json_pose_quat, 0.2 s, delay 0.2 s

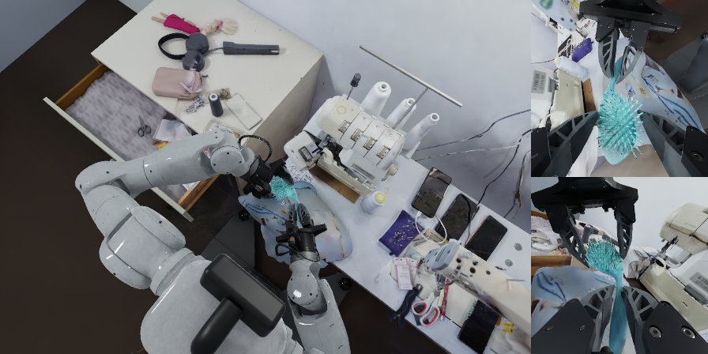R 315 34 97, 71 62 -34, 71 -59 40, 15. L 331 107 108, 23 -59 -78, -83 30 -47, 59. Camera 94 -16 1044, 24 19 -95, 62 -78 0
{"right": {"position": [0.315, 0.034, 0.097], "rotation": [0.081, -0.684, -0.448, -0.570], "gripper": 0.015}, "left": {"position": [0.331, 0.107, 0.108], "rotation": [0.057, 0.489, -0.805, 0.330], "gripper": 0.059}}

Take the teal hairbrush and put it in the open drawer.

{"right": {"position": [0.316, 0.034, 0.098], "rotation": [0.080, -0.682, -0.448, -0.573], "gripper": 0.050}, "left": {"gripper": 0.018}}
